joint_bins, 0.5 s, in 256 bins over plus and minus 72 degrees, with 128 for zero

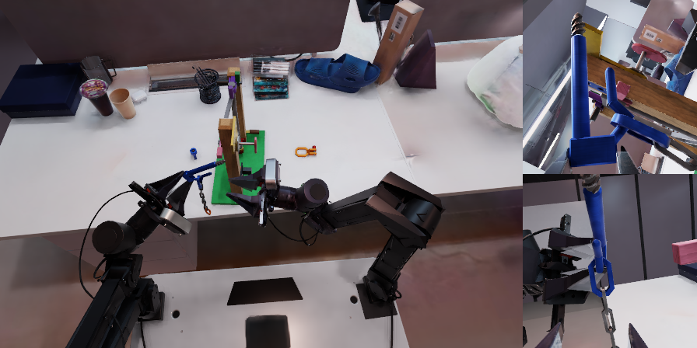R joints 46 95 30 86 -33 17, 209 60 232, 14 95 29, 99 -11 -13, 37. L joints -10 27 9 36 37 57, 219 165 269, 66 -72 24, -15 -43 -89, 28. Camera -145 8 863, 52 -3 -85, -8 -100 -2

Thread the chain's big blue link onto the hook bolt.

127 128 127 129 128 128 111 128 128 128 128 128 128 0
